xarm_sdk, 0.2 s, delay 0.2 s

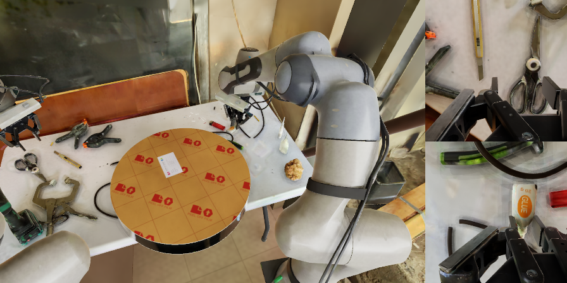R 658 -262 28, -11 12 -99, 75 66 -1, 25. L 596 533 119, -10 -10 -99, -73 68 1, 57. Camera -187 -10 865, 67 -12 -73, -17 -99 0
right.set_servo_cartesian([658.3, -261.9, 28.1, -179.6, -9.6, 131.6])
right.set_gripper_position(238)
left.set_servo_cartesian([596.4, 532.8, 119.4, 179.7, -8.1, -133.2])
left.set_gripper_position(546)

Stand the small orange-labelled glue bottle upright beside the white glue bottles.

right.set_servo_cartesian([630.5, -290.8, 50.2, -180.0, -10.1, 135.6])
right.set_gripper_position(0)
left.set_servo_cartesian([596.4, 532.8, 119.6, 179.6, -8.1, -133.0])
left.set_gripper_position(543)
